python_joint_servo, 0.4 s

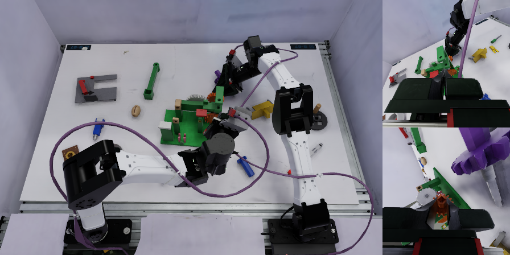R joints 11 155 140 -63 -55 20, 479 -65 70, -5 82 -56, -7 -57 -82, 21. L joints -71 102 60 35 -58 14, 298 -67 211, 97 -22 -9, -23 -91 -35, 0. Camera -155 3 955, 48 2 -88, 0 -100 -2
right.servo_j([0.193, 2.697, 2.439, -1.097, -0.953, 0.343])
right.gripper.move(0.021)
left.servo_j([-1.233, 1.786, 1.041, 0.610, -1.010, 0.250])
left.gripper.move(0.000)

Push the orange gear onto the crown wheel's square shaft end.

right.servo_j([0.187, 2.684, 2.444, -1.110, -0.981, 0.325])
right.gripper.move(0.000)
left.servo_j([-1.217, 1.941, 0.965, 0.922, -1.047, 0.240])
